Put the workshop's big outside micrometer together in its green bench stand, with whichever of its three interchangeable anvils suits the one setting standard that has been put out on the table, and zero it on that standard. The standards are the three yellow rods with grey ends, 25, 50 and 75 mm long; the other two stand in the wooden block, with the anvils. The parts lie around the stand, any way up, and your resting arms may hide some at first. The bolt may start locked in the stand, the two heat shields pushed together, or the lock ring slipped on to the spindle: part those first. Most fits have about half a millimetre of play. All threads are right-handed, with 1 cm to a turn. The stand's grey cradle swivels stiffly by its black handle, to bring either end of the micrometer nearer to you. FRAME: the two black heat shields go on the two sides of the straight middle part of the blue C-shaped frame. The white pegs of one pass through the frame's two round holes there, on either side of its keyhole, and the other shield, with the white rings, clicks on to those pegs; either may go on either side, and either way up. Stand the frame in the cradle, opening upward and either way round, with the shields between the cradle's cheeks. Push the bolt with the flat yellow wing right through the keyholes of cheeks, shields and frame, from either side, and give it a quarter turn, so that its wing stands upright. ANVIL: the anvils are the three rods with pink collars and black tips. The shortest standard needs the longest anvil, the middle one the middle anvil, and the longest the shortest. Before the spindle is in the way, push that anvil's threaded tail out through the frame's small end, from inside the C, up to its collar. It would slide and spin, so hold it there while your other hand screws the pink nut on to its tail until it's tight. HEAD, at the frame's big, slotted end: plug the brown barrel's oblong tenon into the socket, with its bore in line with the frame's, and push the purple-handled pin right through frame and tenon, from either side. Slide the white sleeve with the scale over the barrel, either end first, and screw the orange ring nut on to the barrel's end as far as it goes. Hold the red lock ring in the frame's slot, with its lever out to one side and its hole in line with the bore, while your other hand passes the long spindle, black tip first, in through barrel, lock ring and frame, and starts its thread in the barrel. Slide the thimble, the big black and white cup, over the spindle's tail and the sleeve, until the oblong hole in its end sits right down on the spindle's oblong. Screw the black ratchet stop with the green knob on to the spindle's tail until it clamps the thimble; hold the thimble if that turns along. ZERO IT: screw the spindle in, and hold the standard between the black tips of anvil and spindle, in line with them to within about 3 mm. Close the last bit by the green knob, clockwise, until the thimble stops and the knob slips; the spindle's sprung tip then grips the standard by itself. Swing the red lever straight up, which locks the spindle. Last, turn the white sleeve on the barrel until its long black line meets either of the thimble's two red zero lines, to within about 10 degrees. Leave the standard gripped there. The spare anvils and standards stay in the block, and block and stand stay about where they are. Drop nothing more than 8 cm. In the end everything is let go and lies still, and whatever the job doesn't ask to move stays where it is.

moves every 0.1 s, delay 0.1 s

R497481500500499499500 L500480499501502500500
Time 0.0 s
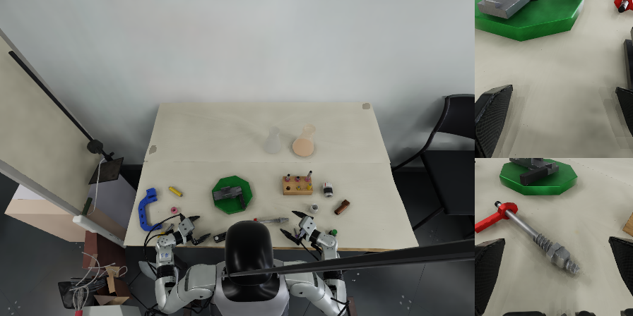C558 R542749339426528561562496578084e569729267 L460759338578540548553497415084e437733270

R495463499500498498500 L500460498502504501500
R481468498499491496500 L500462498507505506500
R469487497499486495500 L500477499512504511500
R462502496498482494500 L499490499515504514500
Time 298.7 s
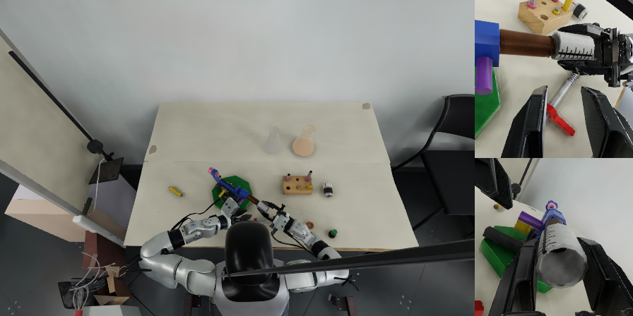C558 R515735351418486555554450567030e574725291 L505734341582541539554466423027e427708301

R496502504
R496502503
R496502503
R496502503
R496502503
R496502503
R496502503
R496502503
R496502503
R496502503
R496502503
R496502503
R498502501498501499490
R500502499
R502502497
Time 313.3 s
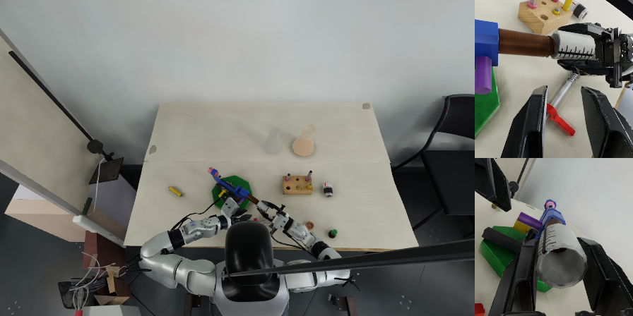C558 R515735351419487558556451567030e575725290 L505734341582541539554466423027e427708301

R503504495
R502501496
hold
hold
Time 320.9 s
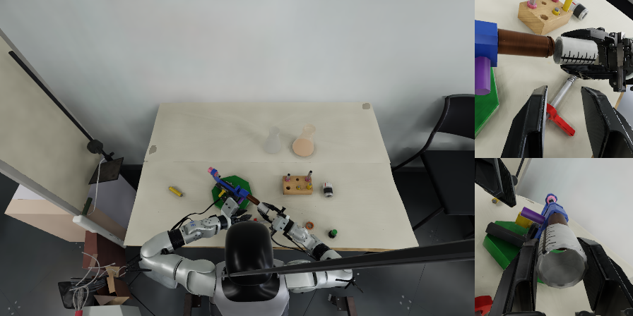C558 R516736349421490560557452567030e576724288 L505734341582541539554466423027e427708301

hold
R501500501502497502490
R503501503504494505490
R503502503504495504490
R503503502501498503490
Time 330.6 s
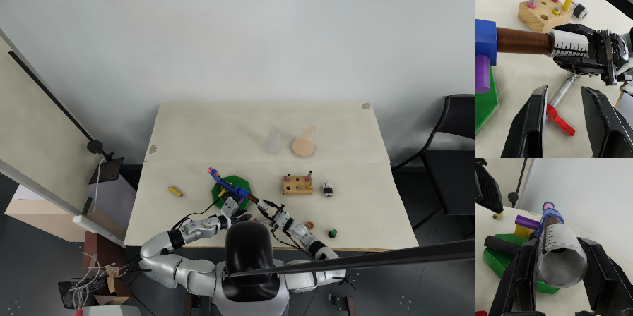C558 R516736352420482557559462571030e572727292 L505734341582541539554466423027e427708301

R495501503507500493490
R495501503504500496490
R496500503
R498500502
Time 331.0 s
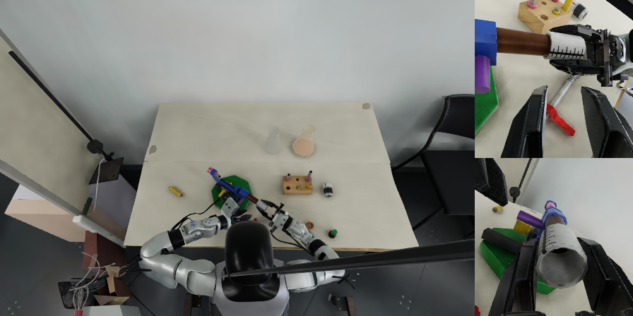C558 R515736352418484555555453569030e572727293 L505734341582541539554466423027e427708301

R499500502
R499500502
R499500502
hold
hold
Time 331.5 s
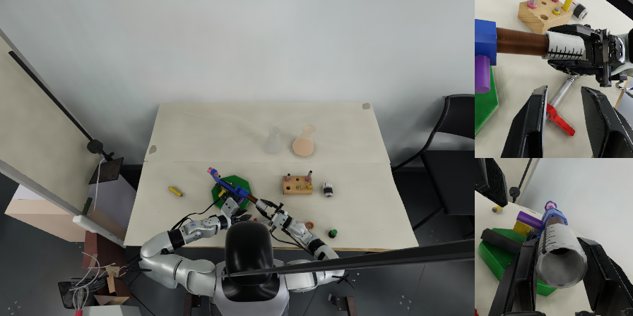C558 R514736353418483555555452568030e572728293 L505734341582541539554466423027e427708301

hold
hold
R496500503
R493500506
R491500508
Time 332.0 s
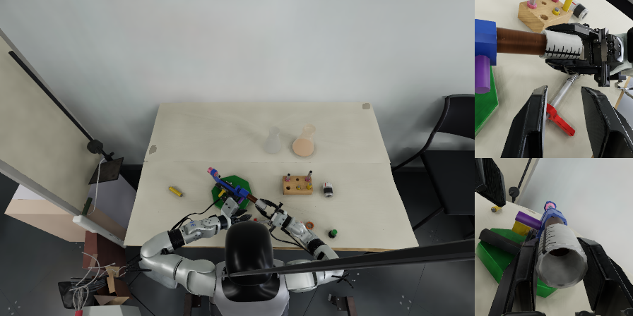C558 R513736354418483555556452568030e571728294 L505734341582541539554466423027e427708301

R490502508
R489502508499501499490
R489501507
R493501504
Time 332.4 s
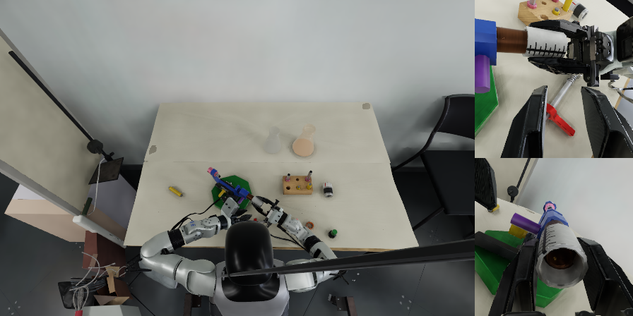C558 R510736357418484555556451567030e569729296 L505734341582541539554466423027e427708301

R493500504
R492500505
R492500505
R493500505
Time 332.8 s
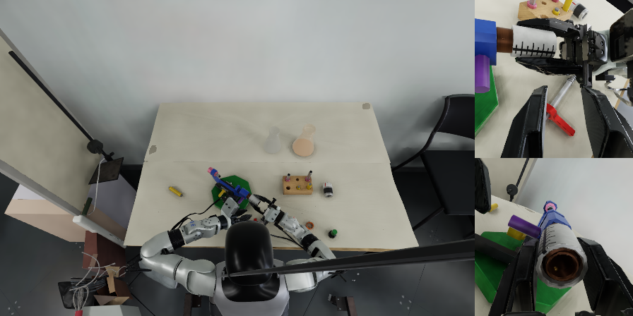C558 R507736358419484556556451567030e568730298 L505734341582541539554466423027e427708301

R493500505
R493500505
R494500503
R497500501
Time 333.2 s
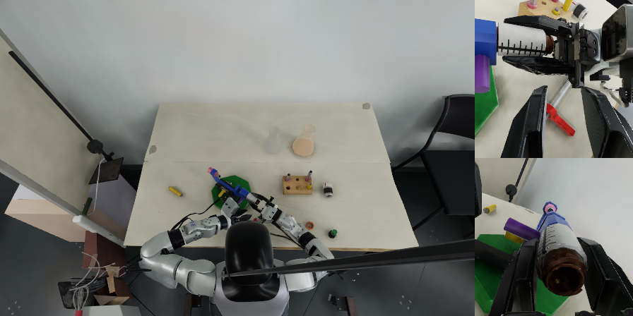C558 R505736360419484556556452567030e566730299 L505734341582541539554466423027e427708301

R498500500
R498500500
R498500501
R498500500
R498500500
R498500500
R498500500
R498500500
R498500500
R498500500
R498500500
R498500500
R499500500
R500500500
R500500500500500500514
R500500500500500500512
R500500500500500500509
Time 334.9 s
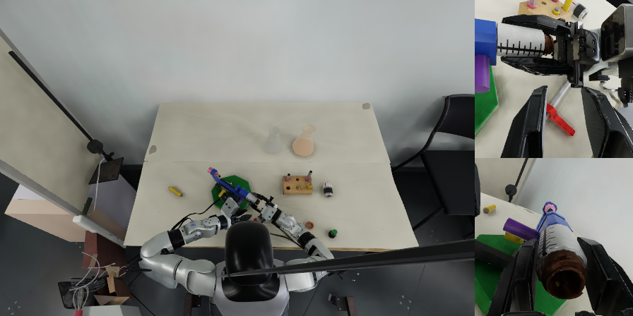C558 R505736360419484556556452567035e566730299 L505734341582541539554466423027e427708301

hold
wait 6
R512503491500499499509
R524505483501499498509
R532505477501499499505
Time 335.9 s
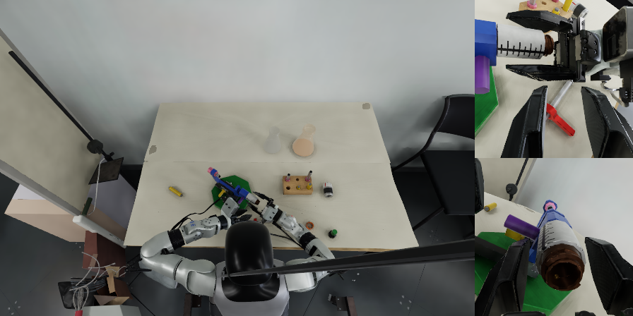C558 R508737359418486556555451567046e567730298 L505734341582541539554466423027e427708301

R527501482502495494500
R523500488503491488500
R521502493504490484500
R519503493504490484500
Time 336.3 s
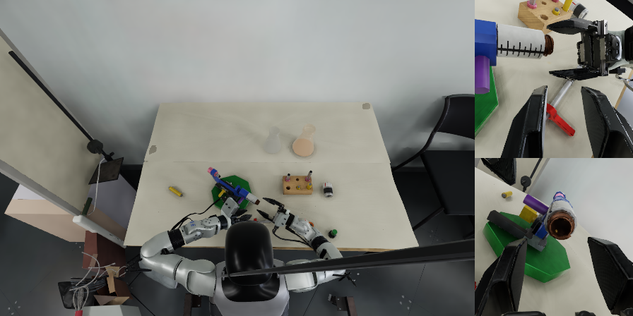C558 R517739353413494549543443570049e573725295 L505734341582541539554466423027e427708301

R519504493503490483500
R520504494503490483500
R519504494503490483500
R520505494503490483500
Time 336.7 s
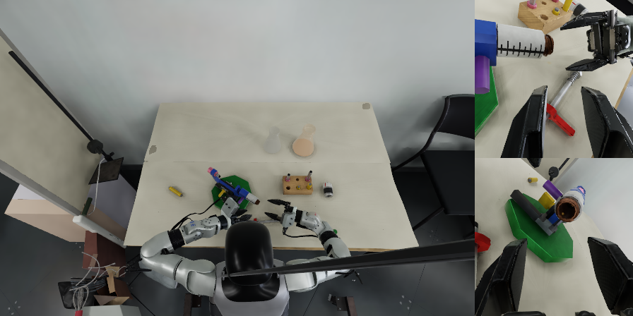C558 R523741350407511536519432571049e576719297 L505734341582541539554466423027e427708301

R520505494503490482500
R521505494503490482500
R521504494503490482500
R522505494503491482500
